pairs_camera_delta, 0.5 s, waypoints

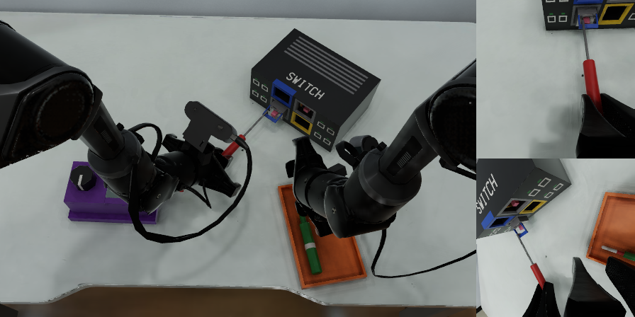R 97 35 706, -15 -8 99, 26 96 11, 33. L -28 -1 755, 43 -13 89, 77 57 -29, 14. Camera 707, 1 -48 -88

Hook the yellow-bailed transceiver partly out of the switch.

R: position x=+0 y=+0 z=+0 rotation rx=+0.0 ry=+0.0 rz=+0.1 grip=+1 | L: position x=-17 y=+16 z=-12 rotation rx=-0.7 ry=-0.4 rz=+0.0 grip=-14
